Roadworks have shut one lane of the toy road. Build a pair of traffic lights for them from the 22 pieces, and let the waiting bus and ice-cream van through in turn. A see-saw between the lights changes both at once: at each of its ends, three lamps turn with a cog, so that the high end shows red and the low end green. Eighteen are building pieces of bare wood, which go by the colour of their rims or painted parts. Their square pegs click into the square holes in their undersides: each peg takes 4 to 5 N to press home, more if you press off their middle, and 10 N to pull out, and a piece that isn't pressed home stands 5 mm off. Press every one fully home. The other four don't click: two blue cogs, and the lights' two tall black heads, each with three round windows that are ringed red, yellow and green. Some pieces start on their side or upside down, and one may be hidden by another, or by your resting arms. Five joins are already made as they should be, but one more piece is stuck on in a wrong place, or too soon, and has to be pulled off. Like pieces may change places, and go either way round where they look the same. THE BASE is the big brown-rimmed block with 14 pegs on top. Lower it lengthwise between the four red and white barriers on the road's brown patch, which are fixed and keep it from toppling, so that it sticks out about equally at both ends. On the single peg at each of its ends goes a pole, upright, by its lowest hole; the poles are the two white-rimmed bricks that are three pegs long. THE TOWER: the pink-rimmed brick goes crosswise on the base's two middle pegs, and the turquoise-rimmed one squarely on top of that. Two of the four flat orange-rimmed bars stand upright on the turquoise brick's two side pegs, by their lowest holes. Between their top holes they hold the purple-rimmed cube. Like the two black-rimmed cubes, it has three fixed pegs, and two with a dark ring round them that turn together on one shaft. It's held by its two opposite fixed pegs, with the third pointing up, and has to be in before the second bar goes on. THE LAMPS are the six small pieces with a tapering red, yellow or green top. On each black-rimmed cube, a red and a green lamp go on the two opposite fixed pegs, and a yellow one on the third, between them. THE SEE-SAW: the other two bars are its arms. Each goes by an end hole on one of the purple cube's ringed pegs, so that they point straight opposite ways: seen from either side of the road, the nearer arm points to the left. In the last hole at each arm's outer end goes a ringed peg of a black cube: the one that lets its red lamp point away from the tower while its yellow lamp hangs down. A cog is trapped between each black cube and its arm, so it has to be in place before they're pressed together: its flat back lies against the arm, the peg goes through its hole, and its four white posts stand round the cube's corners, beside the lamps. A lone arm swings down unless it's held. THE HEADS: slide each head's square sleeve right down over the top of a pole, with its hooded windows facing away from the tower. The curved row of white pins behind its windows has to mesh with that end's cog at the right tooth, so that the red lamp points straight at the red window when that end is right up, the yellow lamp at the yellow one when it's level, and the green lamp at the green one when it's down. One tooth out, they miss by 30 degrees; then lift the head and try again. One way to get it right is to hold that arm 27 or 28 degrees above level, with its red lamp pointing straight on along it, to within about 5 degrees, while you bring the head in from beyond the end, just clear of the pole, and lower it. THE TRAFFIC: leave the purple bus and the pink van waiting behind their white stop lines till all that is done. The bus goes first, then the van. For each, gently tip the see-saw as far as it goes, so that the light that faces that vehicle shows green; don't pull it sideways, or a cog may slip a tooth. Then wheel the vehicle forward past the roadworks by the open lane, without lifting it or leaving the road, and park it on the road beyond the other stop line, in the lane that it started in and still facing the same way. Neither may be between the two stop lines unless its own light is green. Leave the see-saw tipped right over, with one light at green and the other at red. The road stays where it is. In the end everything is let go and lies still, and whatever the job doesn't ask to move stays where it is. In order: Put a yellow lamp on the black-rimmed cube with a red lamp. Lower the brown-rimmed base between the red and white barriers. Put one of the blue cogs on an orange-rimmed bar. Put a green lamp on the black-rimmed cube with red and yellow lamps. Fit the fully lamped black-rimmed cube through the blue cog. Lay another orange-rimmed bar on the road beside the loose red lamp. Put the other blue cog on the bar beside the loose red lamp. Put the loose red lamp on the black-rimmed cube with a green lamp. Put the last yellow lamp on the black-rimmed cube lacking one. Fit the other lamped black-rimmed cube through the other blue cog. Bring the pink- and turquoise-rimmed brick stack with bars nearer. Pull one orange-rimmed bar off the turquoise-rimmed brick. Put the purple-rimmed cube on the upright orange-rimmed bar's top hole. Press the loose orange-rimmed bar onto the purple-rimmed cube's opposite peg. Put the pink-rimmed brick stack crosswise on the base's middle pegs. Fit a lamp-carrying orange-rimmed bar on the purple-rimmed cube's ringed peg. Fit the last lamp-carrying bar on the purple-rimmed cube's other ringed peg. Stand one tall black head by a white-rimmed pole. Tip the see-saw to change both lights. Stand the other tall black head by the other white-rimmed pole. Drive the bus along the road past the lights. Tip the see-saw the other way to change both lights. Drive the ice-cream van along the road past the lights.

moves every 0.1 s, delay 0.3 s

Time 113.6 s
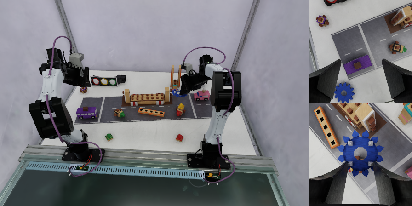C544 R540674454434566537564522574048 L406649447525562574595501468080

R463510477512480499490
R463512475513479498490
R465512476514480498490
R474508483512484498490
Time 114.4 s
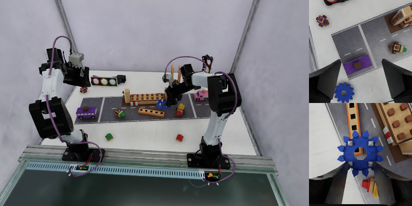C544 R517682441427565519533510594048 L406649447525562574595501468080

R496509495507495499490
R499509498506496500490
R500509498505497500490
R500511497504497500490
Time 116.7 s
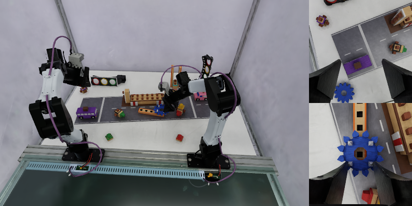C544 R513691438426565518524501597048 L406649447525562574595501468080

R500502500
R500505499
R500508499
R500509498
R500509499
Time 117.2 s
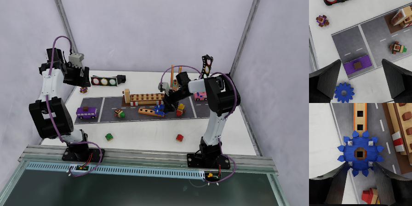C544 R513691438426565518524500597048 L406649447525562574595501468080

R499507500500500501490
R499507500
R499507500
R499505499
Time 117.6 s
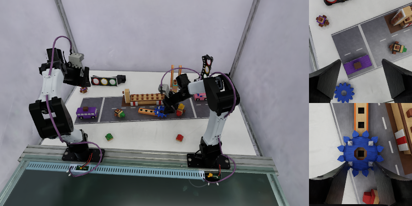C544 R514694437426565518524501597048 L406649447525562574595501468080

R499502500
hold
hold
hold
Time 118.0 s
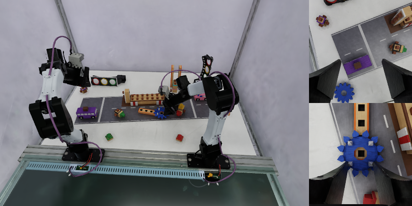C544 R514697437426565518524500597048 L406649447525562574595501468080

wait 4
R500501499
R500502499
R499503499
R499503499
hold
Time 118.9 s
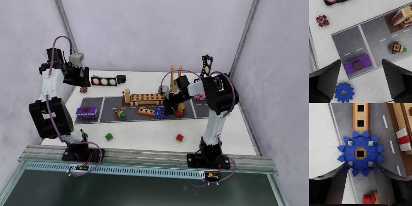C544 R514697437426565518524500597048 L406649447525562574595501468080

hold
hold
hold
R500500499499500501518
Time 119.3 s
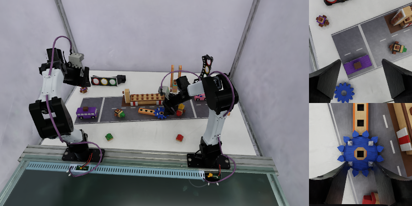C544 R514697437426565518524500597048 L406649447525562574595501468080

R500500499499500501518
R500500499499500501517
hold
hold
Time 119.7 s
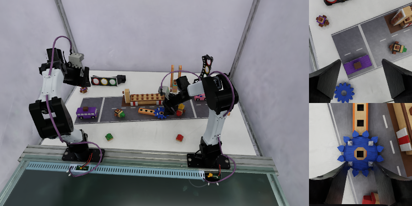C544 R514697437426565518524500597055 L406649447525562574595501468080

hold
hold
R503496499
R505493499
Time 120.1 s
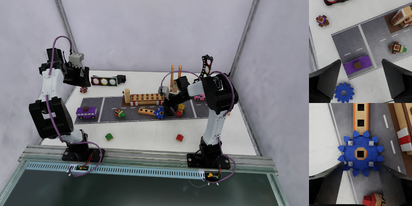C544 R513698437426565518523500597065 L406649447525562574595501468080

R511484497
R517475495
R521465491499502498500
R520458487500503497500
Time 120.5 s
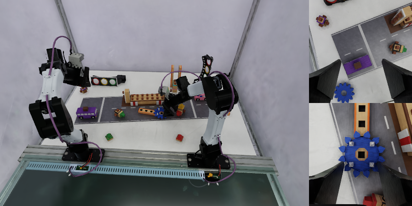C544 R513697437425564517523501597065 L406649447525562574595501468080

R516461482497506493500
R515468477494510490500
R517480477490516486500
R518489478488520484500
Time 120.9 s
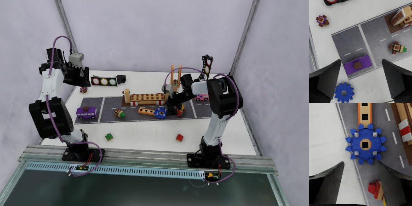C544 R518692434426565517526504597065 L406649447525562574595501468080

R518494481488523483490
R520496485489525482490
R521497488491527482492
R522497490493528482500
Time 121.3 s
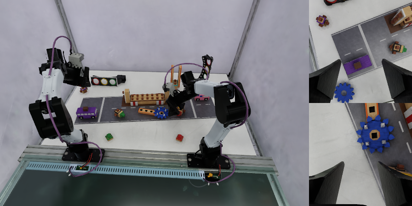C544 R521686425434573518537510593064 L406649447525562574595501468080

R522497493495529483500
R523497495497530483500
R524498497499531484500
R524498497500531484500
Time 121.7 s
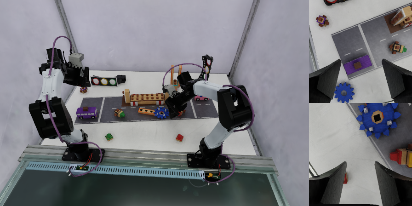C544 R524686420449583522556514581055 L406649447525562574595501468080

R524498498502531485500
R525499499503532485500
R525499500504532486500
R526498501506532486500
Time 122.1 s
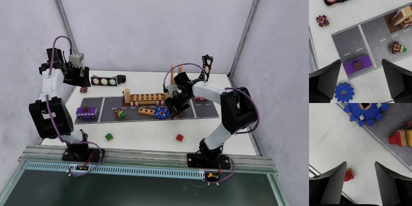C544 R528686418465589529576509565055 L406649447525562574595501468080

R525497503508532487500
R525495505510532487500
R524494507513532488500
R524492509515532489500
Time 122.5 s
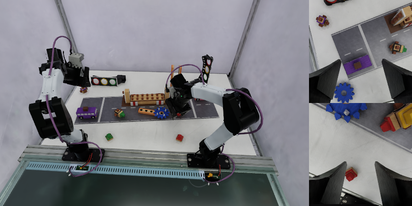C544 R531687417481591536590501544055 L406649447525562574595501468080

R523492511517532490500
R522489513519531491500
R521488516520530491500
R520487517522530492500
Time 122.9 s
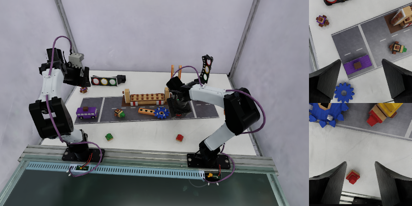C544 R533687418498589545598493520055 L406649447525562574595501468080

R518486520524529493500
R516487521525528494500
R514486523527527495500
R512485524528526496500
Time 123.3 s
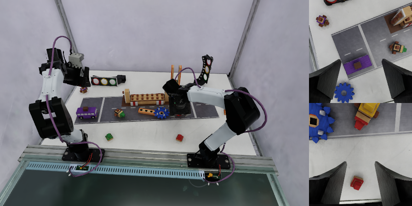C544 R535686420511584553599489498055 L406649447525562574595501468080

R508487526530525497500
R505489528530523497500
R504494528527520497500
R505495526524516497500
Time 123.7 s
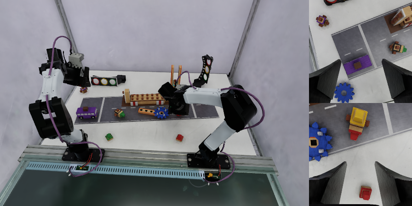C544 R535686423524575562596490475055 L406649447525562574595501468080

R506494523520513497500
R507491518517509496500
R507491515514507496500
R509492513512505495500
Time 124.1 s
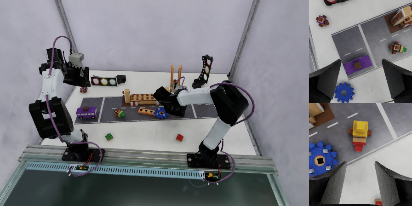C544 R533689429535563569590497458055 L406649447525562574595501468080

R511494511510505494500
R512495511509505493500
R513493510508505493500
R514493510508504493500
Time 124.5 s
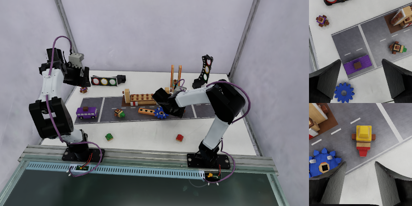C544 R532691432536559572589502454055 L406649447525562574595501468080

R515493509507504492500
R516492508507504492500
R515490508506504492500
R515489507506504491500
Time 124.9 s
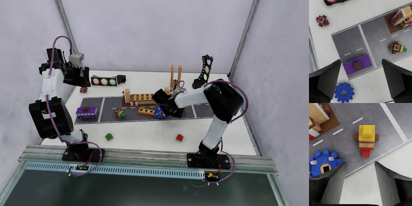C544 R532692433535559573589504454055 L406649447525562574595501468080

R515489506506504491500
R515489506506504491500
R515489505506505491500
R516489505505505491500
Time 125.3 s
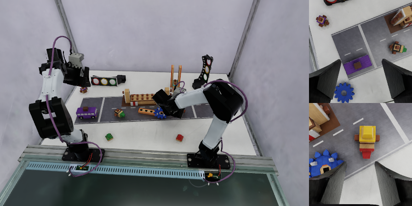C544 R532693434535558574589504455055 L406649447525562574595501468080

R516489505505505491500
R516488505506505492500
R516488505506505492500
R516488505506505492500
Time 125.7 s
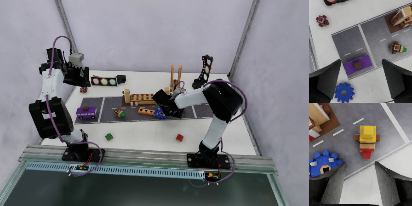C544 R531693434535558574589504455055 L406649447525562574595501468080

R516488505506505492500
R516488505506505492500
R515489505505504492500
R513490504504503493500
R510492503503502494500
R507493502503502495500
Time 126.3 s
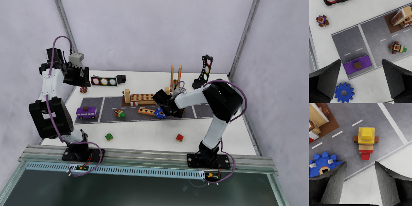C544 R532693434536557574589504454055 L406649447525562574595501468080

R506493502503502496500
R506493501503502496500
R505493501503502496500
R505494501502502496500
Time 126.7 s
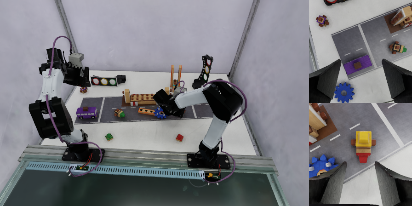C544 R534692435539555574588502453055 L406649447525562574595501468080

R505494501502502496500
R505494501502501497500
R504494502502501497500
R504494502503501497500
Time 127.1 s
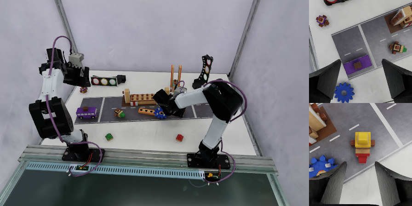C544 R534692435539554574588501452055 L406649447525562574595501468080

R504496503503501497500
R505498504503501497500
R506503506503501498500
R508508508503501498500
R508512510503501498500
R506514511503500498500
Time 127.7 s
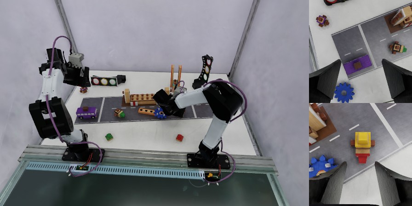C544 R534692435539554574588501453055 L406649447525562574595501468080

R503513511503500499500
R502510511503500500500
R500507510
R500506509
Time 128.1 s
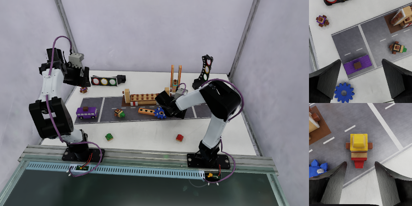C544 R537696437541553574587500452055 L406649447525562574595501468080

R500506508
R500507507
R500506506
R499506505
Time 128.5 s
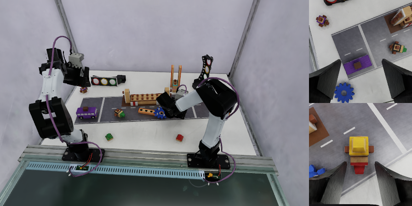C544 R538699439542552575587501451055 L406649447525562574595501468080

R499505504
R498504503
R498503502
R498502502
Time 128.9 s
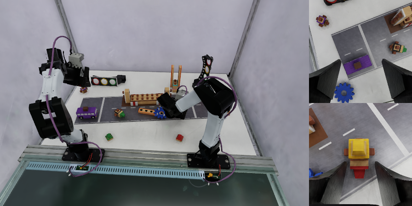C544 R539701441542551575587501451055 L406649447525562574595501468080

R498502501
R499502501
R499502500
R499502500
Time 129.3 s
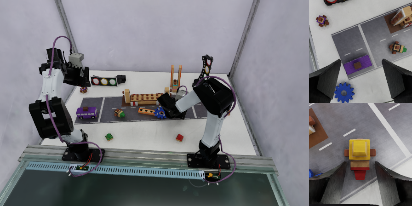C544 R539701441542551575587501451055 L406649447525562574595501468080

R499502500
R499502500
R499502500
R499502500
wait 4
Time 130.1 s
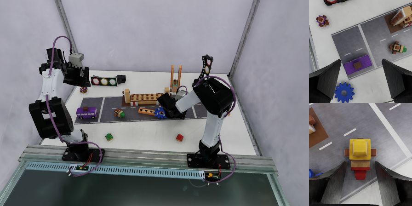C544 R539702441541551575587501451055 L406649447525562574595501468080

R500500500500500500460
R500500500500500499460
R500500500500500499460
R500500500500500500471
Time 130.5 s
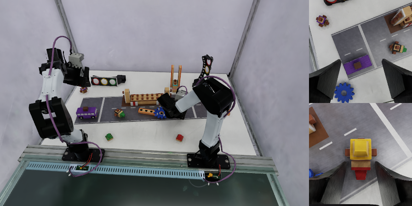C544 R538702441541551575588501452050 L406649447525562574595501468080

R500500500500500500471
R501500500500500500471
hold
hold
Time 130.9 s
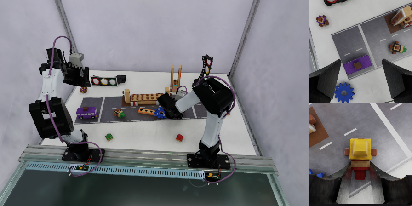C544 R538702441541551575588501452031 L406649447525562574595501468080

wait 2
R500496500 L505505498497501500500
R500491500 L511509497495502499500
R501482501 L522519494490505499500
R501473502499500499490 L529528491485506499500
R501469504 L526530489484505499500
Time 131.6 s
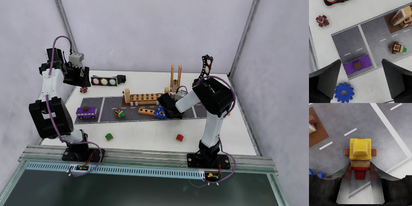C544 R538702441541551576588501452031 L406649447525562574595501468080

R502463510497498501490 L525534485481504500500
R506461513494497502490 L524536481480504502500
R508464512492496502490 L525536479480504503500
R513463511489493502490 L525538475479504504474
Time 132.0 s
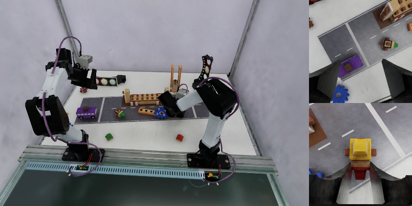C544 R540698441541553574588499452031 L416653447533568565591497458080

R517465509486489502490 L523539471478504506474
R517469507486488502490 L519536472479503506481
R519465505487485504490 L518535469479504508500
R518463501488482505490 L516534467479504509500
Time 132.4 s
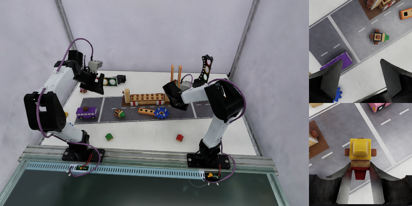C544 R543691444540558571588498453031 L424660443536576553587492452073

R517464500489482505490 L514531467481504509500
R518460498493481505490 L511531465481505511500
R516459496495479506490 L508530464482505512500
R516459494496479506490 L507528465483505513500
